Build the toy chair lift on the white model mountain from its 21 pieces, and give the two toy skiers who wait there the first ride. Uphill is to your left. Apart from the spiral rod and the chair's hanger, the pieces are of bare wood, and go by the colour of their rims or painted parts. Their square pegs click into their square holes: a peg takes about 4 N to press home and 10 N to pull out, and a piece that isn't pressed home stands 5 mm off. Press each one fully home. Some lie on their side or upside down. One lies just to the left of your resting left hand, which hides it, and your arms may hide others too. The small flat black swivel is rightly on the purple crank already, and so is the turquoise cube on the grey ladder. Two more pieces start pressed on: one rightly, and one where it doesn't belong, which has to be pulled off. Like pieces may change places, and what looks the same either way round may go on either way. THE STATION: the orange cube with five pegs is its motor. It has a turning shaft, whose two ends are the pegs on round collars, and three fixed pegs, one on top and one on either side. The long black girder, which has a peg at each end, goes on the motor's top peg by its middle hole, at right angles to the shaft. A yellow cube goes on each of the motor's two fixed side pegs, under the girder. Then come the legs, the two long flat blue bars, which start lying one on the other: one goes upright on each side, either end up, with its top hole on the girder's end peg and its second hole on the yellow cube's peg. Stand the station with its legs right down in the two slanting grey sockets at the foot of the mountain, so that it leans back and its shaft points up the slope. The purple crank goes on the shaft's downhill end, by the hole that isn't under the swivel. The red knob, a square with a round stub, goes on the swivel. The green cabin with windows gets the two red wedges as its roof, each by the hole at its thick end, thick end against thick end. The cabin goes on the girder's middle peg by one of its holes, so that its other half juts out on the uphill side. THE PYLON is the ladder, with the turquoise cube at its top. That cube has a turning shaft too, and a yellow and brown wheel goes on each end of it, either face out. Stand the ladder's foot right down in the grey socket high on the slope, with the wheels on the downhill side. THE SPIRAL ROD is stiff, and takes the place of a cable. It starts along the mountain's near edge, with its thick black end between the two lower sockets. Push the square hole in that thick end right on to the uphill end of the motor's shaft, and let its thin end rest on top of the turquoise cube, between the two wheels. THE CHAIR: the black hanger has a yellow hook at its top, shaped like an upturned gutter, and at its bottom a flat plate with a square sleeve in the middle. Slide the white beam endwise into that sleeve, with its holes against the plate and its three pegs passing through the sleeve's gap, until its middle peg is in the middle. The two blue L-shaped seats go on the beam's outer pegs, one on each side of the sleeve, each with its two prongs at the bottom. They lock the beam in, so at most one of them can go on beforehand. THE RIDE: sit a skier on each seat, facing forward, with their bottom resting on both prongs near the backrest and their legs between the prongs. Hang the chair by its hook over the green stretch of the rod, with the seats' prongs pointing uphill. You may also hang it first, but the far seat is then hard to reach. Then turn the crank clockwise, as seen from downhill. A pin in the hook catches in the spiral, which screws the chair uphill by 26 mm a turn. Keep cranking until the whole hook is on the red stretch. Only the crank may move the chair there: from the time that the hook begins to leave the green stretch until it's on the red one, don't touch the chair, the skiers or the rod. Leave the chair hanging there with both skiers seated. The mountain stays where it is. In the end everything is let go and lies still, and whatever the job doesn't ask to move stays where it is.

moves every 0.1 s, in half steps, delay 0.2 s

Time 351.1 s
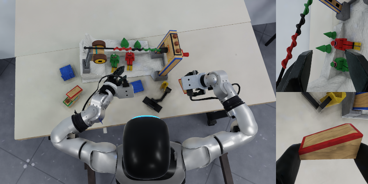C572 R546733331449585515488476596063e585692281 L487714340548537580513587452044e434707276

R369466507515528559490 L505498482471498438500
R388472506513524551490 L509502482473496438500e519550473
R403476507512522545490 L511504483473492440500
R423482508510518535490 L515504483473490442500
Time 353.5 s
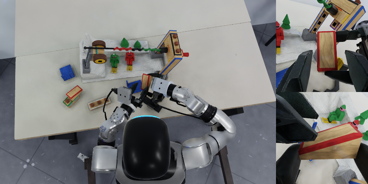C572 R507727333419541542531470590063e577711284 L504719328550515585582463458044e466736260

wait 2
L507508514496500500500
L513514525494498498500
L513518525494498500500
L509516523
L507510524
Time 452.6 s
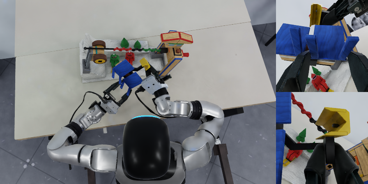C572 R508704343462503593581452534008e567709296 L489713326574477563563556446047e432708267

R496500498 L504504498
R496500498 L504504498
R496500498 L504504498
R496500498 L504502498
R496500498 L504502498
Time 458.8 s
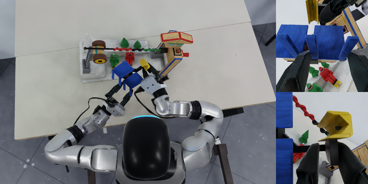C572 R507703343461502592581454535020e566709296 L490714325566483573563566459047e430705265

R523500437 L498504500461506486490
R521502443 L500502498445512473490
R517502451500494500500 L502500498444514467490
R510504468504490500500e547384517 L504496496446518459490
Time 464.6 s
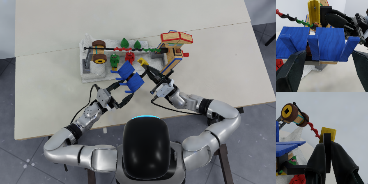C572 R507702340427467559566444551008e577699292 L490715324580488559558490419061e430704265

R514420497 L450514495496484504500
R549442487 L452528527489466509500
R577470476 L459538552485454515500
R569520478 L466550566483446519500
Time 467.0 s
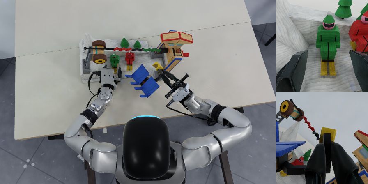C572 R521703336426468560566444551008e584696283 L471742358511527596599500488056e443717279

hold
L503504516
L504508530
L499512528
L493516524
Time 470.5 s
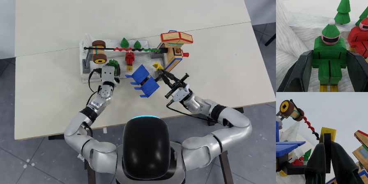C572 R521703336426468560566444551008e584696283 L472739358511527596599501488042e442716280

L500492498
L496498500
L496498500
L496498500
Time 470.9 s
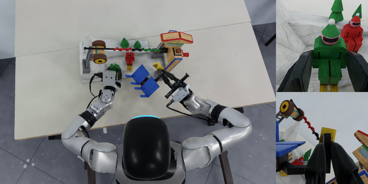C572 R521703336426468560566444551008e584696283 L474738355512527596599500487042e440716278

L496498500
hold
hold
hold
L500500498498502500490e498500498
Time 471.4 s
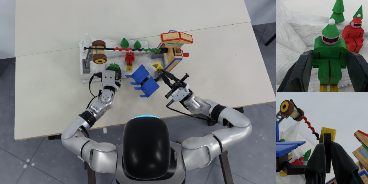C572 R521703336426468560566444551008e584696283 L473737355512526596599500488042e440716277

L506496494498508500490e496500494
L513490491496516500490e493500488
L517484483494524500490e491500481
L519476477492530500490e487498477
L518468467492536502490e485496473
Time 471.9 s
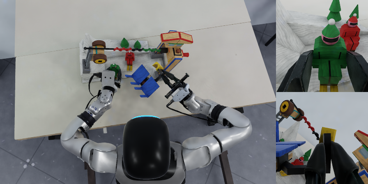C572 R521703336426468560566444551008e584696283 L474737353517528594598498483042e439716276

L516464459492540504490e484496469
L513464449490542507490e484494467
L507464442489540509490e484492469
L499470436489538513490e486490469
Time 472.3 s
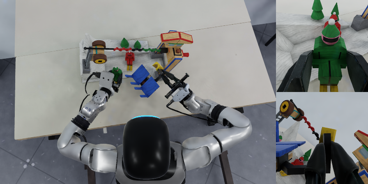C572 R521703336426468560566444551008e584696283 L477733347537534586593496462042e437715271

L496476434487534513490e486490469
L491482437487528515490e487490473
L489486443487524513490e491490479
L488494453489518511490e493492484
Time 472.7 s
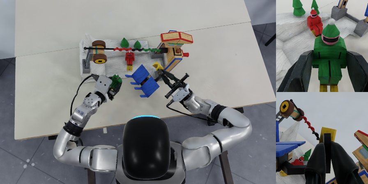C572 R521703336426468560566444551008e584696283 L478728336552543573582498443042e434714265

L490498469491510510490e495494490
L493500486496504506490e498496496
L496502496
L498504498
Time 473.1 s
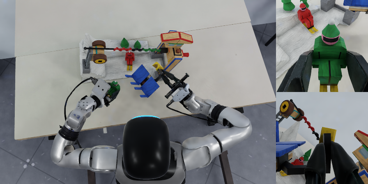C572 R521703336426468560566444551008e584696283 L476727329557550566576499435042e433712262

L498506498
L498506498
L498504500
hold
hold
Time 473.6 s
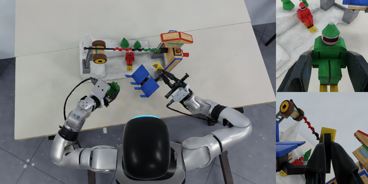C572 R521703336426468560566444551008e583697284 L476727328557550565576499435042e433712262

hold
R485498519510494495493 L506510506
R472496537521488489493 L509518513
R460500544535482480493 L509516511
R460506538542480472493 L504510506
R459518522544480466493
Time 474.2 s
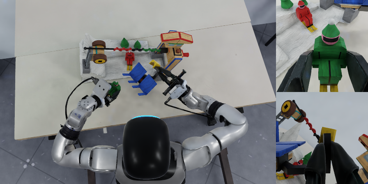C572 R517703339422466553561438550008e581699287 L477728329557551565575499434042e434713263

R461524510544480462493
R462532490544482460493
R463538478542482458493
R464536466534486466493
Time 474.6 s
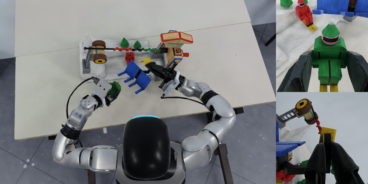C572 R509706342410472534541417538008e574702294 L477729329556551565576499435042e434714263

R462530462528492471493
R457510478517496485493
R454496496508500492493
R468492506
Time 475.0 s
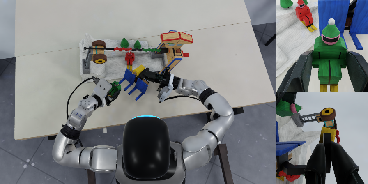C572 R502713335403487521518404523008e572702295 L477729330557551565576499434042e434714263

R486490507e492508504
R496492506
R498488506
R498490504
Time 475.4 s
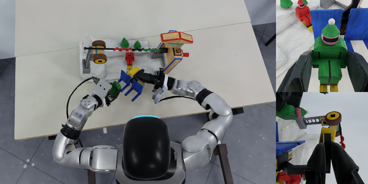C572 R499714335403489521516404523008e571702296 L477729330557551565576499434042e434714263

R498494502
R498494502
R498494502
R500496502
R500496502
hold
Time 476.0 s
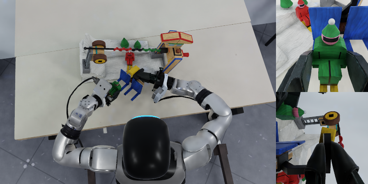C572 R498713336403488522517404522008e571703296 L477729330557551565576499434042e434714264

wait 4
L504504506
L509508515500500498490
L511512521
L511516521498500498490
L511518521
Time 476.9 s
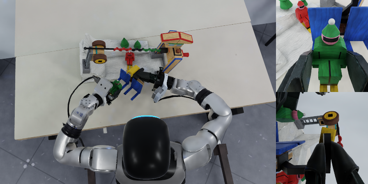C572 R498713336403488522517404522008e571703296 L478730331557550565575499434042e435714265

L513516519498500498490
L507512512
L507510510
L509506511
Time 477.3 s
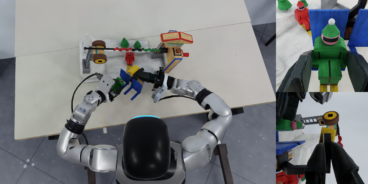C572 R498713336403488522517404522008e571703296 L480732335558550565576497435042e437716268

L513504513
L508504506
L506506506
L508506508
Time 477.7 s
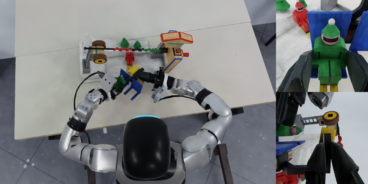C572 R498713336403488522517404522008e571703296 L482733337558549565576497434042e438717270

L509506511
L506504506
L502502502
hold
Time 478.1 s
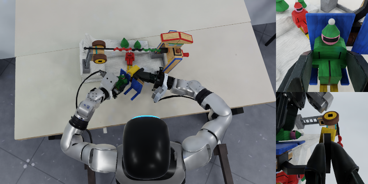C572 R498713336403488522517404522008e571703296 L483734338558550565576497435042e439717272

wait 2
L502502500
L500504500
L500506500
L500508498498498500490
L502506498
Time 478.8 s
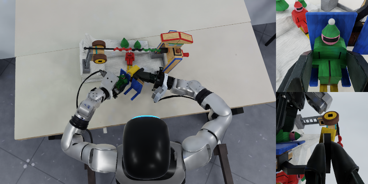C572 R498713336403488522517404522008e571703296 L483734339558550565576498435042e439718272

L502504498
L502504496498500500514
hold
hold
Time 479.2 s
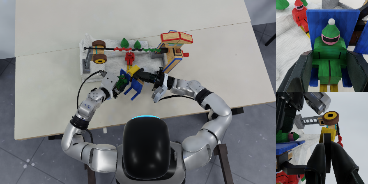C572 R498713336403488522517404522008e571703296 L483735339557550565576497435042e439718272

L502500496500502500490
L502500498500502500489
L500500498500502500493
hold
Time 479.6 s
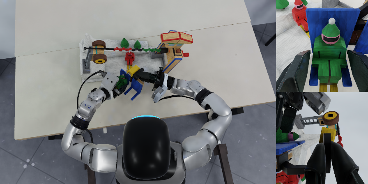C572 R498713336403488522517404522008e571703296 L483735339557550565576497436047e439718272

hold
hold
L498500502500500500509
L498500502500500500509
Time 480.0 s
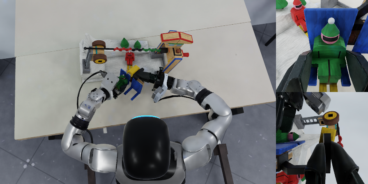C572 R498713336403488522517404522008e571703296 L483735338557550565576497435043e439718272

L500500500500498500505
L500500500
hold
hold
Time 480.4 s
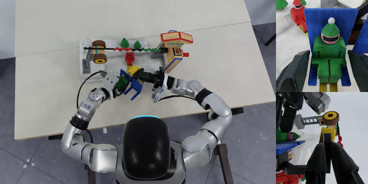C572 R498713336403488522517404522008e571703296 L483735338557550565576497435051e439718272

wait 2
L491492489
L481484479
L472472466
L468464462
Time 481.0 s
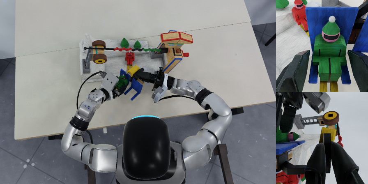C572 R498713336403488522517404522008e571703296 L482735337556551565577497436051e439718271

L479470473
L493480490
R523502491 L494478504510484495500
R545502484498502498493 L486474507515466491500
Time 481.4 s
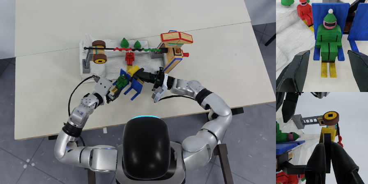C572 R498713336403488522517404522008e572703295 L477731332556551565577498436051e435715265

R570506474496502496493 L487478521521452489500
R578508466496500496493 L490488534521446489500
R586510463496498496493 L500508542516450493500
R588514459496498494493 L506518544512458497500
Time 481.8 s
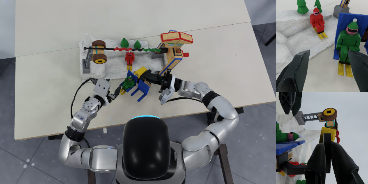C572 R507713334404489524516404523008e576700292 L476727334544541580588497452051e439720263

R586514461496498494493 L514524545510468501500
R582516466496500492493 L514532541506472502500
R572514470496498494493 L520532539504478502500
R566514473494500494493 L522532537504482502500
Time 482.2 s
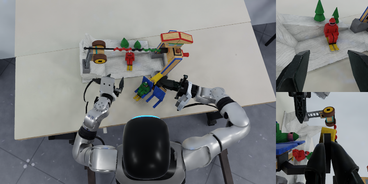C572 R522714328403492524514404525008e583696285 L477729342524533591597497475051e448728266

R541512482496500496493 L526530537504486502500
R523512491 L526530537502488504500
R508510496 L530526538502490504500
R506512498 L530528536502490504500
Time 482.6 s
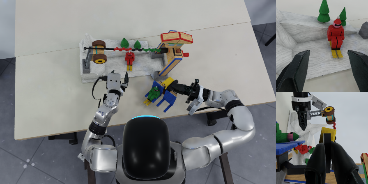C572 R531715324403493524513404525008e585693281 L481734349514530594599497487051e455731270

R504510498 L532528536504492504500
R504510498 L532526536504494504500
R504508498 L532522538504496504500
R504506498 L532522538504496504500
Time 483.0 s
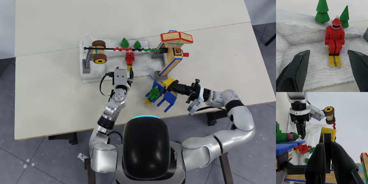C572 R532715324403493524513404525008e585694281 L485738356507529595600498494051e462732275

R502506498 L523514523504498504500
R502504498 L516508509
L510500501
L512498501
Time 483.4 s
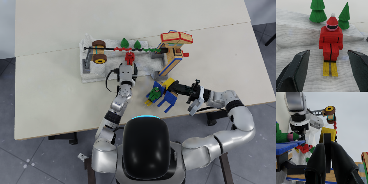C572 R532716324403494524512404526008e585694281 L488741361503528596600499498051e466731279

L514496501
L514496499
L510496501
L506496500
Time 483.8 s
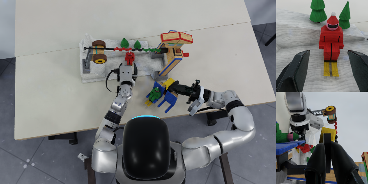C572 R532716324403495524512404526008e585694281 L488742361503528596600500497051e467731279

L504496500
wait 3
L501504516
L502508530
L499514528
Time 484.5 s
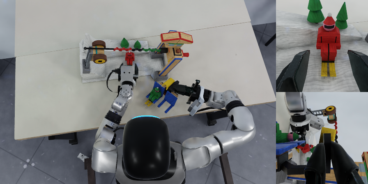C572 R532716324403495524512404526008e585694281 L489741362504527596600500496051e467731279

L495518524
L495514522
L495512524
L495512520
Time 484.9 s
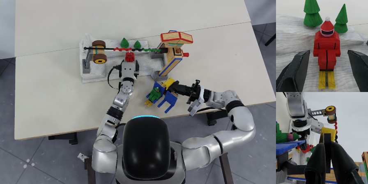C572 R532716324403495524512404526008e585694281 L490742366504527596600500496051e469729283

L495510512
L495508512
L495506514
L497506518
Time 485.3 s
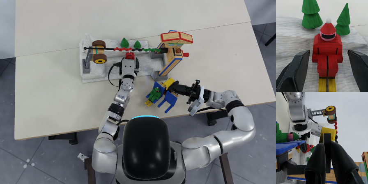C572 R532716324403495524512404526008e585694281 L490743369504527596600500496051e470727285

L497506514
L496506508
L496504502
L496502500
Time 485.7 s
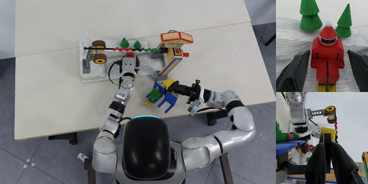C572 R532716324403495524512404526008e585694281 L490744372504527596600500496051e471726287

hold
L498502502500500500476
L498502502500500500476
L498502500500500500486
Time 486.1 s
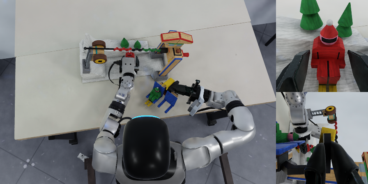C572 R532716324403495524512404526008e585694281 L490744372504527596600500496047e471726287

L498502500500500500487
L498502500500500500487
L498502500500500500487
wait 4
L501486490
L501472480
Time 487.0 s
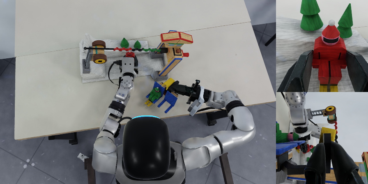C572 R532716324403495524512404526008e585694281 L490744372504526596600500496041e471726287

R514486505504490498493 L504460456500508500490
R526472509508482496493 L509450438502514496490
R525466513512478495493 L513458409502528496490
R519470515514480495493 L522466389500538496490
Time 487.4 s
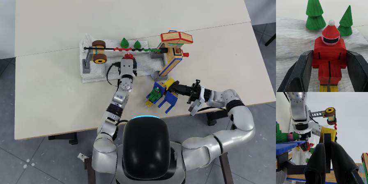C572 R533715324402494521511404525008e585694282 L488741367504528596600502495041e467728283

R497476518518482493493 L523470367500548496490
R481480521524484493493 L528468355500554494490
R457488522524490493493 L524468359502552494490
R439496521522494495493e483496521 L523466369502548494490
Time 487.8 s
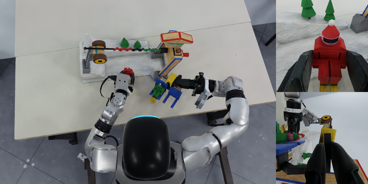C572 R534709327400495507506401516008e581694289 L488739347524530592597502475041e455731269

R423502520516502499493e491504510 L520468389502540492490
R409506515512506501493 L515470403502534492490
R401518511504510502493 L517482441504524494490
R395516512502512504493 L520492469504516494490
